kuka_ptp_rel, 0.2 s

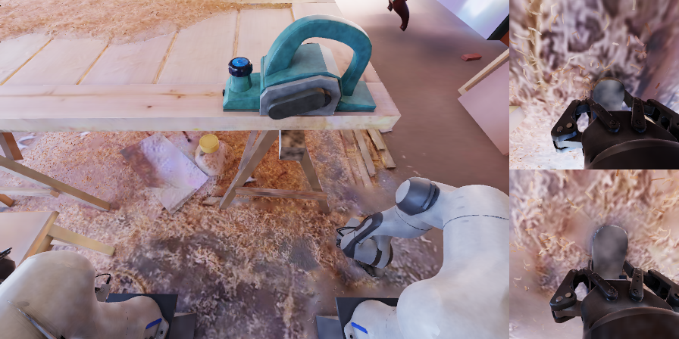R joints -28 97 -2 -99 -8 196 113, 315 -505 5, 0 0 -100, 71 -70 0, 75. L joints 81 100 5 -93 10 200 -18, 38 739 8, -1 11 -99, -100 4 2, 68. Camera 58 -1 1151, 55 1 -84, 1 -100 -1

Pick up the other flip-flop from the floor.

R: PTP_REL {A1 -0.19, A2 0.19, A3 -0.02, A4 0.25, A5 -0.10, A6 -0.02, A7 -0.09}
R: GRIP(34.5)
L: PTP_REL {A1 0.08, A2 0.01, A3 -0.07, A4 0.18, A5 -0.06, A6 -0.19, A7 0.17}
L: GRIP(27.9)
